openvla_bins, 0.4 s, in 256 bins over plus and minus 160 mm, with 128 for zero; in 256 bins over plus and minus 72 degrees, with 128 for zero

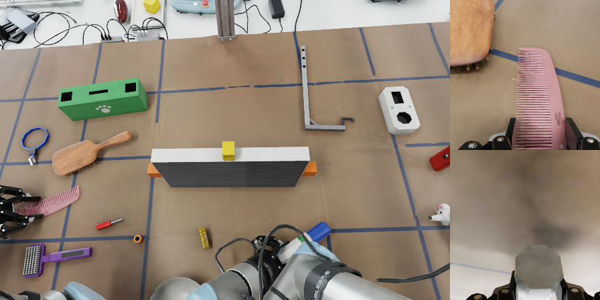R 162 254 720, 65 -7 76, -52 -76 38, 39. L -539 166 835, 64 7 76, 38 84 -39, 53. Camera 813, -6 -41 -91

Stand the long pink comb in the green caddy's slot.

129 133 139 128 128 128 1 147 68 102 139 119 149 40
